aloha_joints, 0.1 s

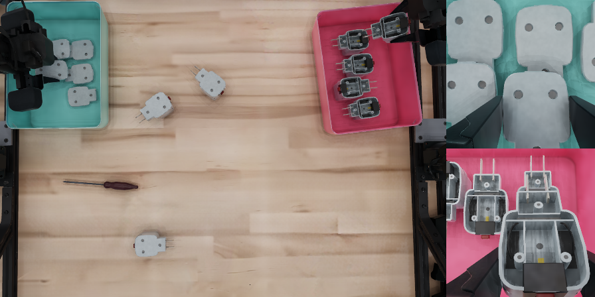R joints -79 88 57 -57 -26 -86, 242 -338 107, -5 44 -90, 99 12 0, 42. L joints 70 80 33 -35 16 63, 190 338 33, 4 -31 -95, -99 -10 -1, 41. Camera -3 3 700, 4 -2 -100, -1 -100 2
[1.226, 1.398, 0.582, -0.606, 0.285, 1.096, 0.52, -1.387, 1.543, 0.999, -0.994, -0.451, -1.497, 0.52]

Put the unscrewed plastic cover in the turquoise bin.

[1.226, 1.399, 0.582, -0.607, 0.285, 1.096, 0.43, -1.395, 1.595, 0.922, -0.864, -0.445, -1.508, 0.43]
